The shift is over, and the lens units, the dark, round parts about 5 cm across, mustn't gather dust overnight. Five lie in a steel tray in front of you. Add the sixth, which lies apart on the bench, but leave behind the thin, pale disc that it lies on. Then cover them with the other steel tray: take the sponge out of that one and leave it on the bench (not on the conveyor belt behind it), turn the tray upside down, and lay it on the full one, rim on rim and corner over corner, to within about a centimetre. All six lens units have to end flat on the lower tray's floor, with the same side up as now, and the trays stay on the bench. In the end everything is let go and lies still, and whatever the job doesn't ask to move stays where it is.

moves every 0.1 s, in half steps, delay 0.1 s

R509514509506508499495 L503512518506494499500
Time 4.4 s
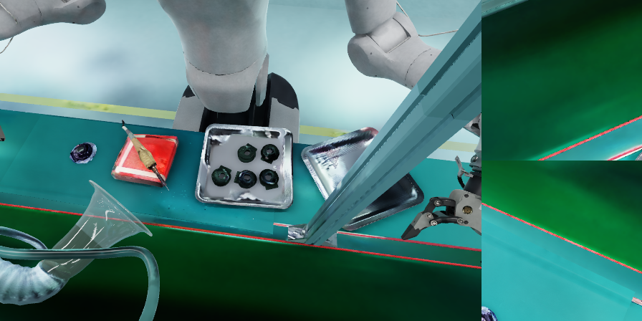C561 R365626326523556420404501473121e397612438 L578623270460557428413500549121e577611388

R517528520514514500495 L506524538510486498500
R540554536524524498486e546500537 L509546570520476497492e493506576
R552572549532536497488e562500545 L513562595526468496492e490504595
R566584559538538496480 L513576611531468493489
R570586560540540496486 L512578618532464495493
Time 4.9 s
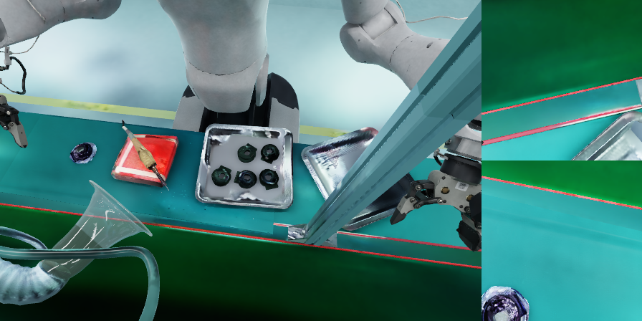C561 R372641336503574433400504501100e407613444 L581635288478571433404495527111e573611403

R569580554538538496481 L514572615532462495490
R568576550536536495488e541496516 L512572618532464497493e471486585
R557564542528530496486e520494513 L511570612530464497490e480478580
R548554535524522496492 L511572610532466495493
R536538525518516497492 L505558588526474496493
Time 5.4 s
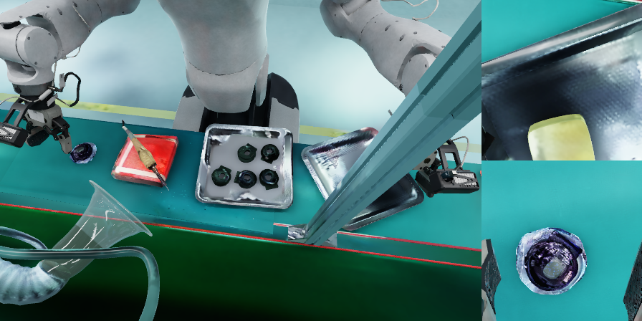C561 R385659349486590460406501534075e417613447 L586654317501588452400497491096e565610422

R527528516512512496500 L503544570518480497500
R515516508506506497500e490498503 L502532552514484498500e501482532
R507506503e479494507 L502526542512488500500e512482526
L501512520506496499500
L499504506
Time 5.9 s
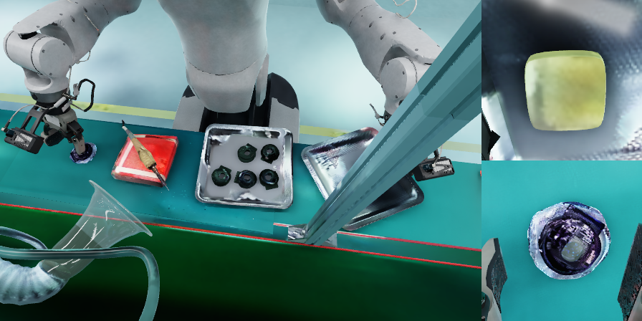C561 R389662351486593465408500539072e418613448 L587662329508593463403500478093e562607429

hold
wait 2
R503508510500496500500 L498506514
R507514521500492500500 L496514527500502500500
R508526529502490500500 L494526537
R507530529502490500500e489474536 L494532537500504500500e496474537
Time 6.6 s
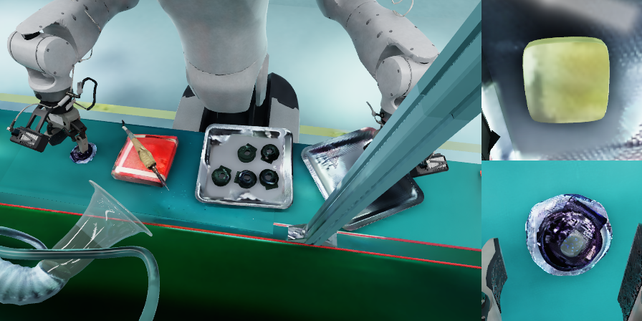C561 R390666354488592464406501533072e417610451 L586665334508592462402500479093e561605433

R503534522502494500500e486480526 L494536527502502500493e502482524
R500534514 L497538519504502501493
R501528506502498500494 L499532504500502500493
R501524504500498500494 L500528502
R500514502500500502460 L499516504502500500460
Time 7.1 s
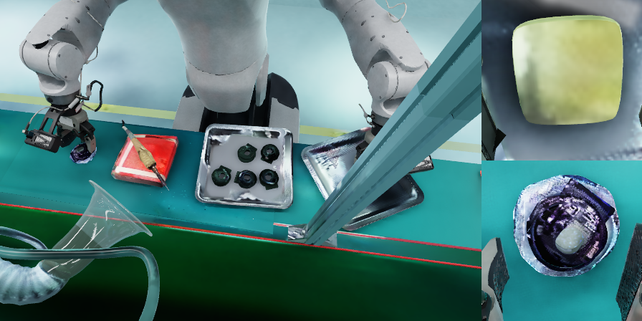C561 R390672356489592463405500531066e416608455 L585672337508592463402500480084e560603436

R501506504502500500460 L498506502502500502460
R502502500500500500460 L498502500500500502460
R498502502500500500460 L500502500500500500460
R500502502500500500463 L502500500500500500460
R500502500502500500463 L500500500500498500460
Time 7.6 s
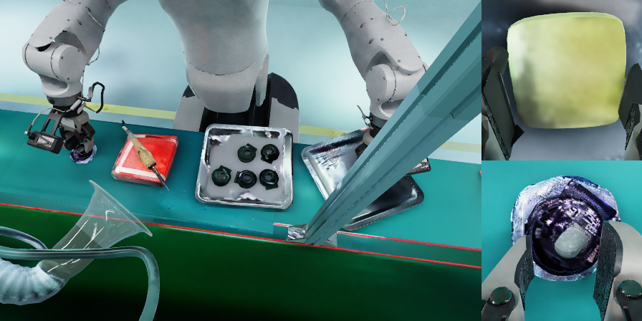C561 R390673356488592464405500531038e417608455 L585673337507593463402500480061e560603436

R500502500502500500463
hold
hold
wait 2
R500480498500492500490 L500482500
R499460492500482500490 L500462500
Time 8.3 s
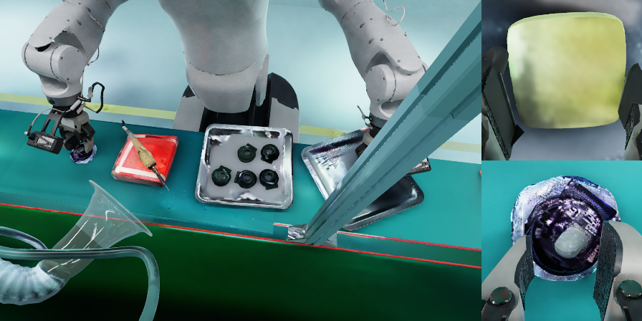C561 R391672357490593464404501529038e414608454 L585672337507593464402500480061e561603436

R499422482498464502490 L520436497498504500490
R503396477498452502490 L538418494500508500490
R524410472497444505490e397474487 L571442491499514496490
R542438471497440505490e390466482 L593476486497518496490e577474486
R568470480501436504490 L606496492500516498490e582470483
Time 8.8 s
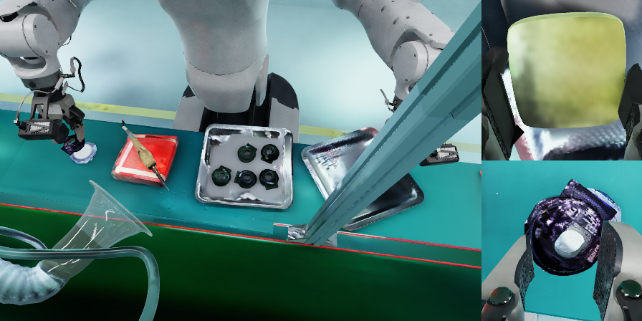C561 R397653352507593463401502486038e398604451 L596659335503593462401499489061e570600434

R578486482501438504490 L608500494502518498490
R588494482498438500490e414474450 L606500492500518498490
R590494480498440500490e405470434 L605498488500516498490
R594498490501438504490 L603500488500516498490
R604498490498436502490 L601500489500518498490
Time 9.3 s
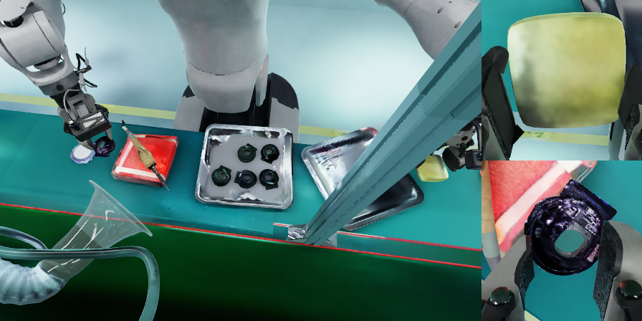C561 R420652348525593471423501436038e380600439 L621660333497593463400500507061e586594427

R617498498498440502490e469512404 L580516492500512500490
R626496505498444500490e489524399 L560532493500508500490
R628498515498452502490 L528538498
R632498518498460500490 L510530497e513490492
R640496529499466496490e554550429 L499516496e512486500
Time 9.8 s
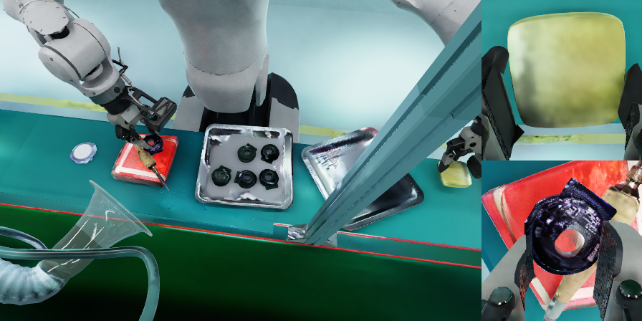C561 R455653353534593486462500408038e381608416 L634667332495593463401500514061e594592420

R639496533499470496490e542534419 L500506502
R629504535498470498490
R622508530498472498490
R597524526500482500490e540512429
R573538515498490500490e529506449 Le511484504
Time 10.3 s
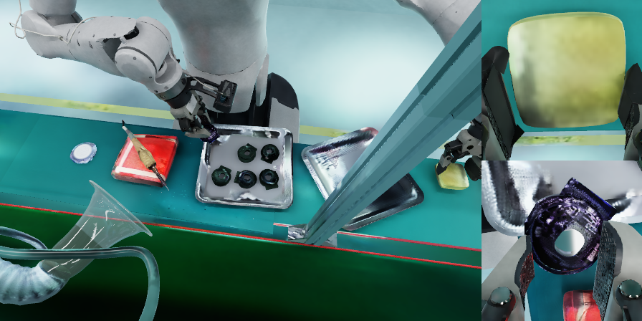C561 R482656360537592494481501402037e391615403 L633667332495593463401500514060e595590420

R542538508 Le513482504
R525528504 L501500504
R510514500
R504504501e496496488
Re494494487
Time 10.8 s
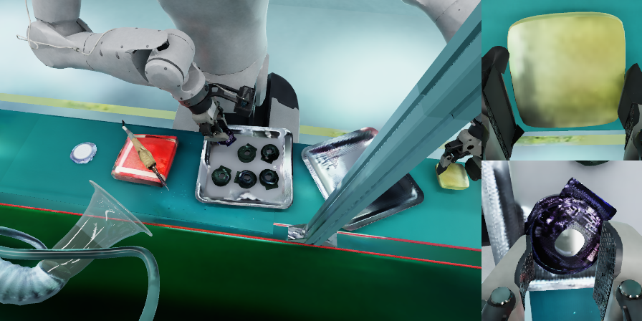C561 R488662362538592494482501402037e395616398 L634667332495593464401500514060e596589420

R497500496
hold
hold
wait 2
R498516500 L500516500
R498532502 L500530500
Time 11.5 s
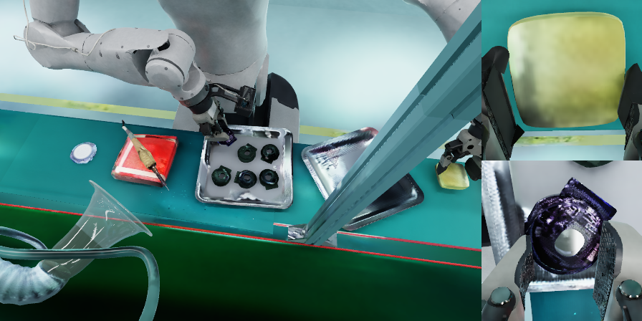C561 R488662361538592493482500402037e394615396 L633668332495593463401500514060e596589420

R497540505 L500534502
R497540505e491494491 L500528502
R499532504e490492487 L500516502
R496526501 L499508504
R498514500500500500516 L498504502500500500518e507490503
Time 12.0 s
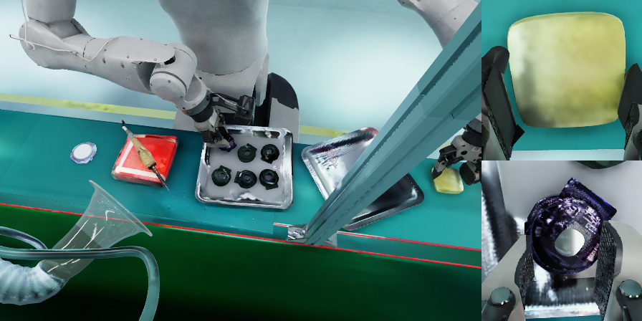C561 R488671362538592494483500402037e393615396 L634673332495593463401500514060e596590419

R498506500500500500516 L498504502500500500518e507490503
R500502500500500500514 L501502504502500500515
hold
hold
hold
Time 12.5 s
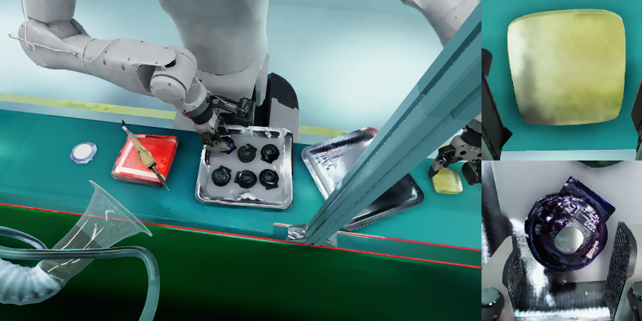C561 R488672361537592494482500402052e391614397 L634673332495593463401500514077e596588421

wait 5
R500478500 L500478500
R500456500 L500458500
R480426489493502483514 L484432513494508489500
R459410480491504465514 L464418528491516479500
R423422475489508455528 L434444557489524467491
R409436471486510449521 L414472570485532458491
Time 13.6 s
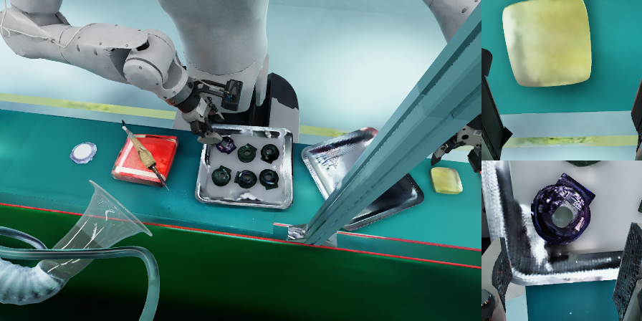C561 R484653359559580488481500402074e378604402 L627659337504591458404516524074e589583434

R393442476487510451530 L397486580485534458487
R391438476489510453520 L395486579485534458492
R404444480492508463523 L392492577485534458488
R416458482494508473514 L388498578485532458492
R443470486495504481512 L384510572488532459488
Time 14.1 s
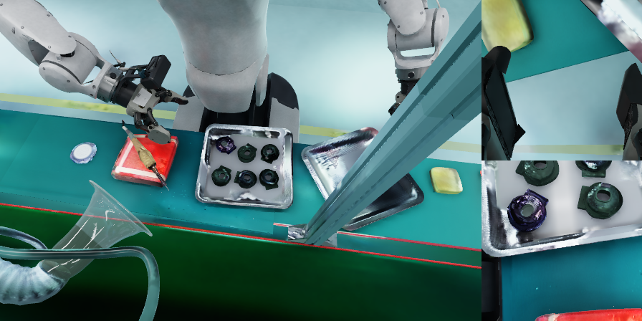C561 R463636353586545476474500404114e357576416 L603654354525575439432559544055e564571458

R458484492498502488506 L376522565490532461492
R479492495 L377536553488532463489e420474518
R490500498 L377550545491530467493e430502507
L400548533492522473492
L416540523493518479495
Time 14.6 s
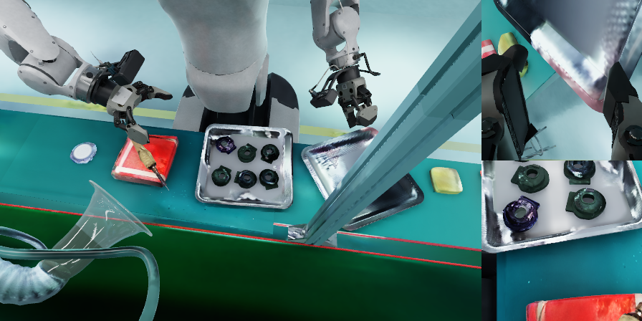C561 R458634352588540475473501404120e354569417 L572662366529555422474583549039e548563464

L444530515495512483495
L461522510497508490500e521516495
L483510505e532508497
L490506502
hold
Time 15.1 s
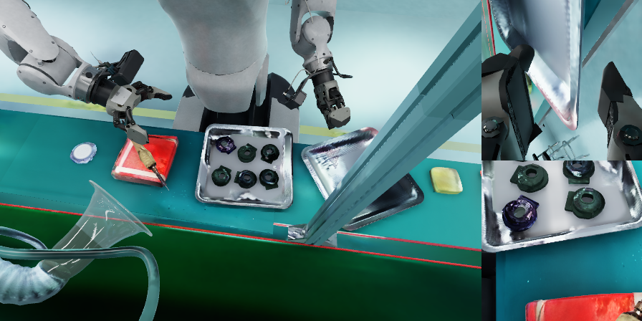C561 R458634352588540475473500404120e354569417 L566665368529552419482586548036e547566463

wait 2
L502508488
L507518477
L510520470
L514518472e536532486
L512516474500498498491e542528485
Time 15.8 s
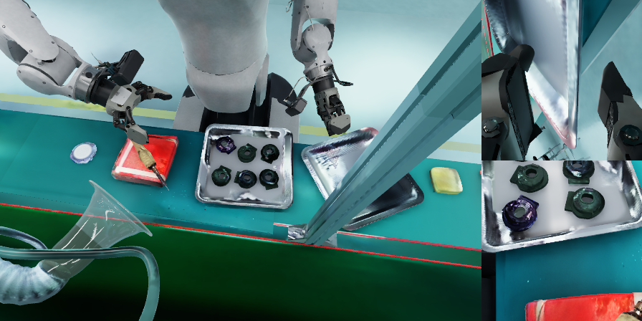C561 R458634352588540475473500404120e354569417 L568669363530551419482586548036e549571461

L504516475500500500491
L503514479500500502490
L507512481500500500495
L506506489e523510490
L503502495e521502495
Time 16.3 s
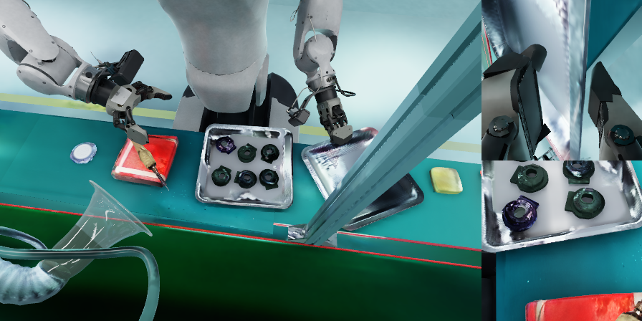C561 R458634352588540475473500404120e354569417 L569672358530551420482586548023e555576459

hold
hold
hold
hold
L500500502500500500477
L500500500500500500477
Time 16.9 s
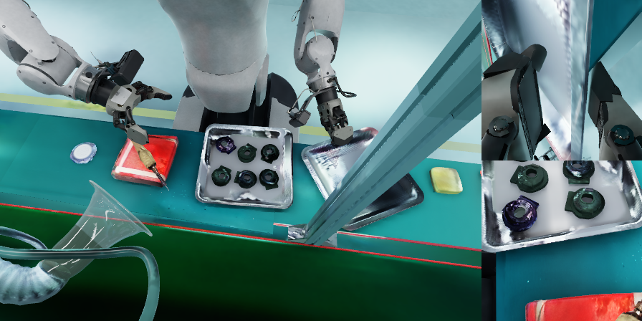C561 R458634352588540475473500404120e354569417 L569672358530552420482586548010e557576458

L500500500500500500489
L500498500500500500492
L500498500500500500492
L500498498500500500492
L500480498
L502464498
L502462500
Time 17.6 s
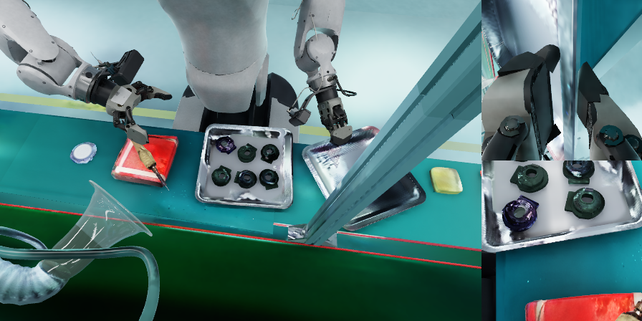C561 R458634352588540475473500404120e354569417 L568669358529552420482586549009e558574459

L502466502e529474504
L502480502e528484500
L496492499
hold
hold
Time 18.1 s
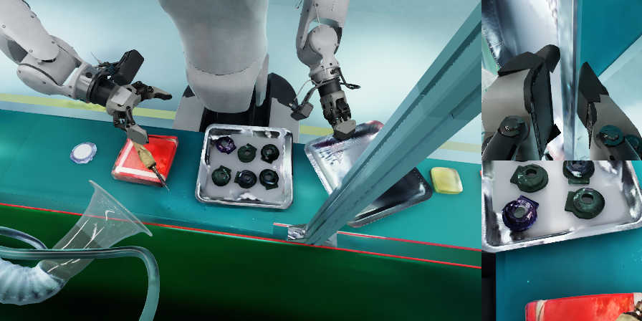C561 R458634352588540475473500404120e354569417 L569664358530552420482586549009e561569460

hold
L497492505495496509492
L493484509490494516492
L483468519482492529492
L474456526474490542492
L464454532473494549492e538448500
L459454535473500551492e548454495
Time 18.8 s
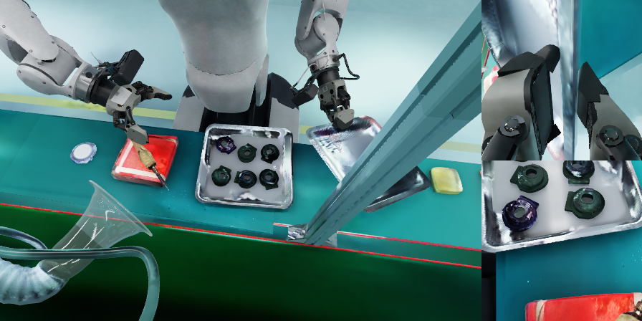C561 R458634352588540475473500404120e354569417 L564655362521543412452583529009e565562461

L450456532475508550492
L448460532477512550492
L441460525481520549492
L439462522483524549492e530484487
L437462514487528550492e528490486
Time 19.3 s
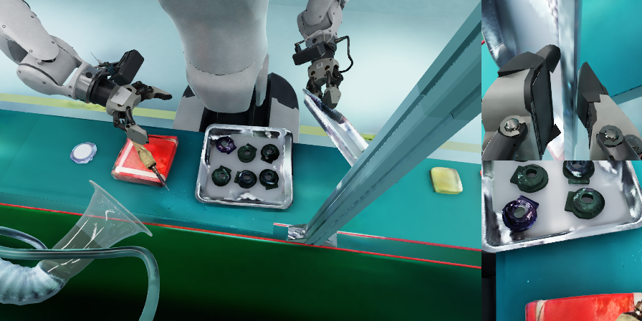C561 R458634352588540475473500404120e354569417 L548643368491527404421556523009e578555456

L444462506491528548492
L441460497495534547492
L438462493497536547492
L439460483501538546492
L440460479507538545492e569514437
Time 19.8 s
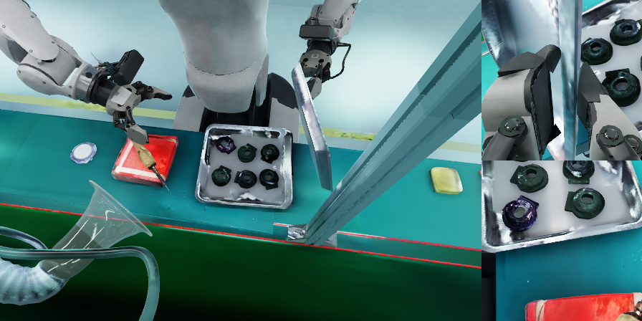C561 R458634352588540475473500404120e354569417 L532633368455513412414518547009e590555448

L441458473511538543492e570512427
L439458473515540542492
L443460468520540539492
L448462461524540537492
L453462459527538532492
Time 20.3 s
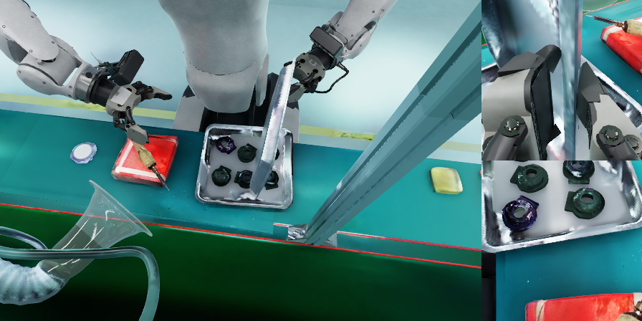C561 R458634352588540475473500404120e354569417 L517625361424504435436476573009e605558429

L457464456529538530492
L461466457534536527492
L467468454538534525492
L474472460542532522492
L480478461543530518492
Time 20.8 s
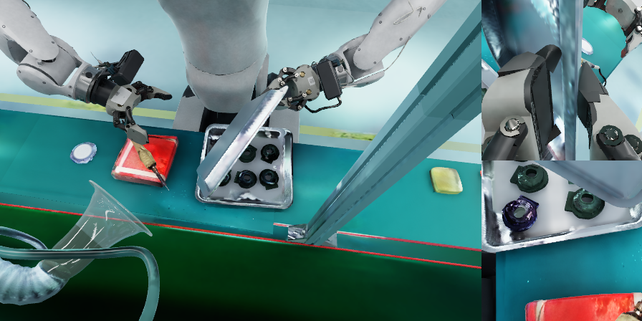C561 R458634352588540475473500404120e354569417 L507617351406503465473432568009e613559406

L491488467546528511492
L499494470548526509492
L509504476552524506492
L517510477551522504492
L524518482549522503492
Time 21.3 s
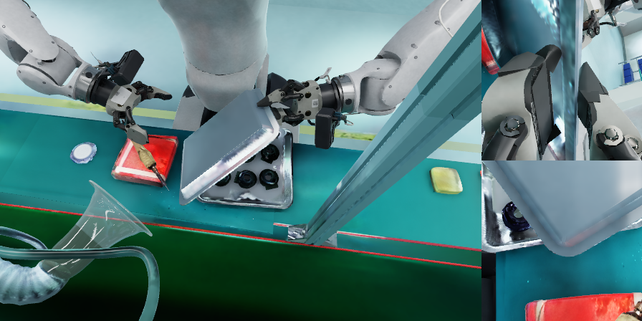C561 R458634352588540475473500404120e354569417 L508618346401507488489407535009e615559390

L528522482547520501492
L525524480538516500492
L524522482531514501492
L516514485520510501492
L510510486512506500492
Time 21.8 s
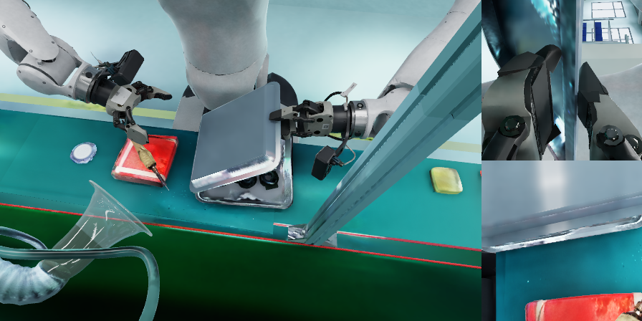C561 R458634352588540475473500404120e354569417 L514625345401510508491400503009e613566388

L504504489
L501500492
L497496496
L497496496
L498498498
L500498498
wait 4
R504510501509510503492 L500504500
R506520501517518505492 L500508500
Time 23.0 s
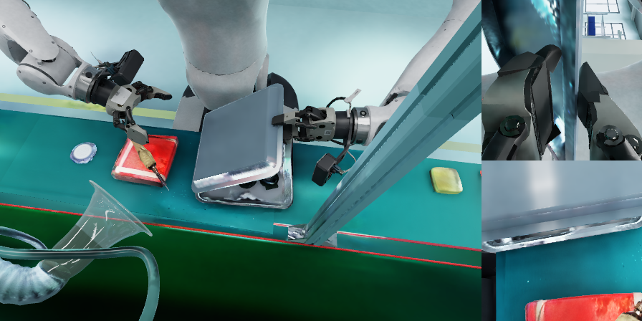C561 R458635351586543472468504405115e355570417 L515626343401509509491400500009e612570388

R516534510533528507475 L500512500
R520546511546540507479 L498512500
R527550516552544506465 L498512500
R529554518554546508475 L500512500
R533550515554548508464 L500514500
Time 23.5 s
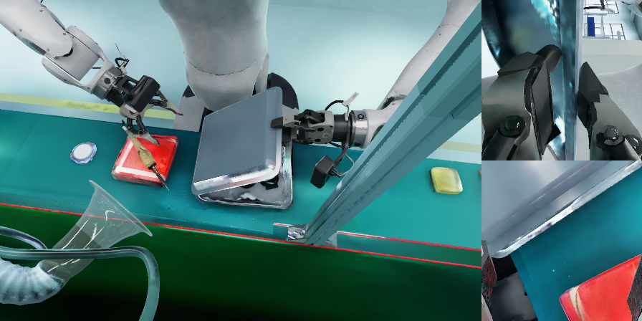C561 R460647352569563464436531430072e358578417 L514628343401508509492400500009e611572388

R535548515554548506476 L500514500
R537548515554548506465 L500514502
R536550513554548506476 L500514500
R534546509547544505469e574592497 L500512500
R531542505543540504480e576580496 L500512500
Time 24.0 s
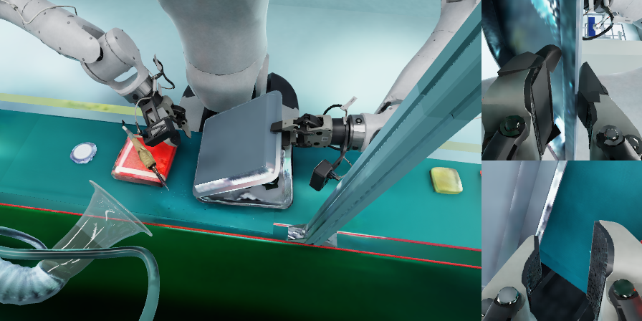C561 R466661356547584474412545485019e370598416 L514631343401509508491400500009e610575389

R531542503533530503481 L500512502
R530542499523520503491 L498512502
R524536498512510500500 L498512500498502500504e491518509
R520530499e532524513 L500512500e491518509
R510518502e525516518 L506510497499500494514
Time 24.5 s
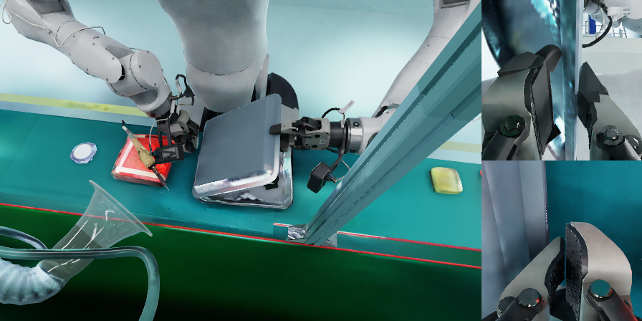C561 R471671356542589482410544507000e382610415 L514634343401509509491400501011e609576389

R507506505 L510508498500500488514
L514518500499500478524
L518528501497500470516
L519536503497502464524
Re513506516 L519542503496502462517
